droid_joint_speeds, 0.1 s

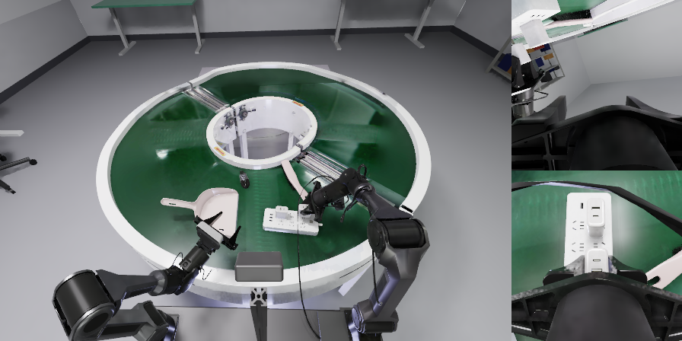R joints 2 106 -71 41 62 79, 360 -172 94, 10 58 -81, 99 -15 1, 28. L joints -41 79 -11 -10 -61 21, 266 98 168, 85 -53 6, 49 82 30, 70. Camera -126 -11 837, 68 2 -73, -1 -100 -3

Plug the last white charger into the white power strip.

[-0.01, 0.00, -0.01, 0.00, 0.01, 0.00, 1.00, 0.00, 0.00, 0.00, 0.00, 0.00, 0.00, 0.16]
